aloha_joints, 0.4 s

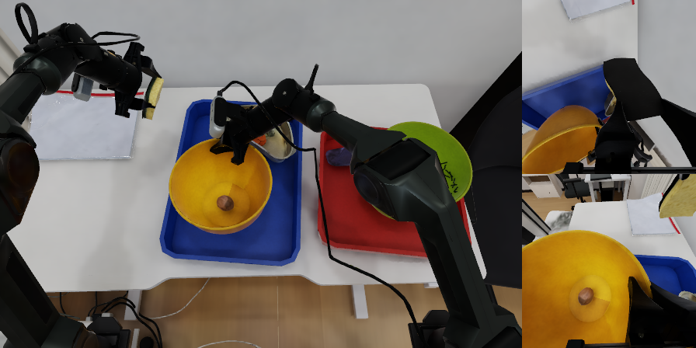R joints 31 144 -115 53 52 -88, 414 113 183, -4 72 -69, 100 2 -4, 8. L joints 1 116 -95 -22 50 -61, 499 246 275, 37 -30 -88, 87 -22 44, 55. Camera 7 17 849, 45 -1 -89, -1 -100 0
[0.014, 2.017, -1.653, -0.387, 0.865, -1.071, 0.55, 0.539, 2.512, -2.014, 0.921, 0.908, -1.536, 0.08]

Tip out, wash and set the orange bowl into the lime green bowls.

[0.014, 2.017, -1.653, -0.387, 0.865, -1.071, 0.18, 0.537, 2.494, -2.024, 0.921, 0.923, -1.523, 0.00]
